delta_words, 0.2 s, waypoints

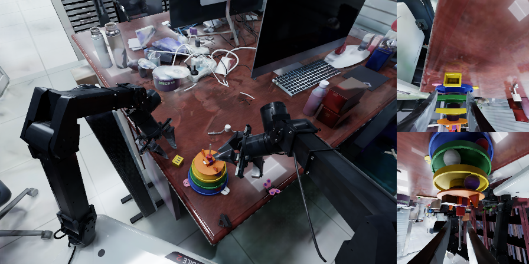R 67 502 354, -74 63 22, -29 -1 -96, 26. L -98 601 435, 49 84 -25, 49 -3 87, 47. Camera 654, 0 75 66, 100 0 0

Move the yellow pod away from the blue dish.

R up 2 tipaway 0 open 1 L right 1 up 1 near 4 tipnear 1 open 1
